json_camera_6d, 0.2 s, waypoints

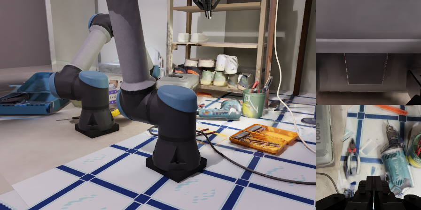R 227 -406 1198, 23 73 65, 89 12 -45, 1. L 64 -106 1786, 80 59 -13, -33 24 -91, 85. Camera 414, 0 -97 -26
{"right": {"position": [0.227, -0.406, 1.198], "rotation": [0.402, -0.677, 0.616, 0.887, 0.122, -0.446], "gripper": 0.001}, "left": {"position": [0.064, -0.106, 1.786], "rotation": [0.503, -0.770, -0.391, -0.333, 0.245, -0.911], "gripper": 0.085}}

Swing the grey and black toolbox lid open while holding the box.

{"right": {"position": [0.227, -0.406, 1.198], "rotation": [0.403, -0.679, 0.614, 0.886, 0.123, -0.446], "gripper": 0.000}, "left": {"position": [0.069, -0.106, 1.784], "rotation": [0.501, -0.769, -0.397, -0.345, 0.244, -0.906], "gripper": 0.085}}
